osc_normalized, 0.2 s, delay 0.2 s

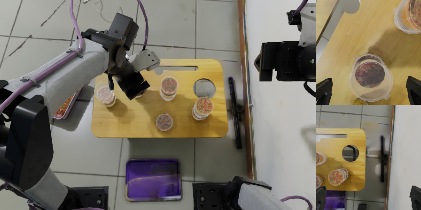R 275 -277 314, 47 0 -88, -1 -100 -1, 90. L 343 41 86, 10 -24 -97, -86 -52 4, 81. Camera 58 -12 717, 31 -2 -95, -3 -100 1

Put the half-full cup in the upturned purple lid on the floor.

[0.000, 0.000, 0.000, 0.000, 0.000, 0.000, -1.00, 0.000, 0.000, 0.000, 0.000, 0.000, 0.000, -0.82]
